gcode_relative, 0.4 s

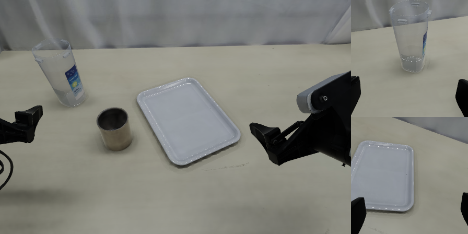R 273 -187 184, 80 34 -49, 47 -87 17, 100. L 305 299 163, 91 -5 -41, -10 -99 -11, 100. Camera 8 -1 488, 65 -2 -76, -1 -100 1

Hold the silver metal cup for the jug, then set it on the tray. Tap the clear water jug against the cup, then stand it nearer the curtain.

T1 G91 G1 X20.4 Y42.1 Z-11.6 A0.2 B1.9 C6.5 S99.8
T2 G91 G1 X32.6 Y-2.8 Z-19.5 A-2.3 B0.3 C-2.1 S99.8
